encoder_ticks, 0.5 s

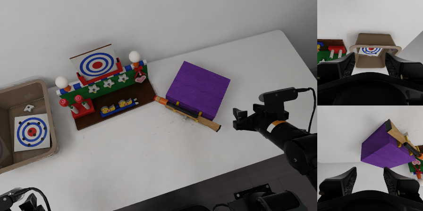R joints -4 52 -32 -1 30 1, 264 -318 209, 68 -6 -73, 9 100 0, 56. L joints 14 42 -30 -3 45 4, 201 332 209, 61 12 -78, -16 99 3, 56. Camera 130 -7 767, 37 -11 -92, -30 -96 0
1998,2644,1680,2041,2388,2062,56,2207,2521,1707,2010,2563,2092,56

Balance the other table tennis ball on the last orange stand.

1938,2556,1701,2031,2514,2067,56,2207,2521,1707,2010,2563,2092,56
